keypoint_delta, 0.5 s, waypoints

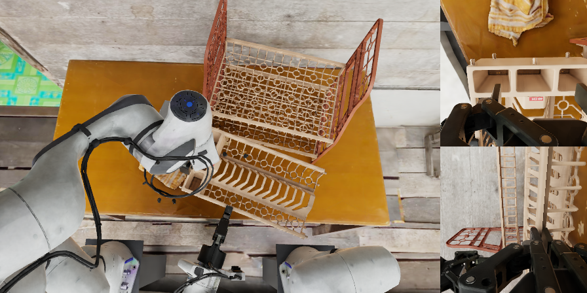R 20 955 109, 35 -1 94, -3 100 3, 7. L -75 870 264, -5 100 2, 37 0 93, 86. Camera 1131, -1 95 31, 100 1 0

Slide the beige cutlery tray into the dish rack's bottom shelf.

R496497501500509500500495499 L425483513500500494505499501
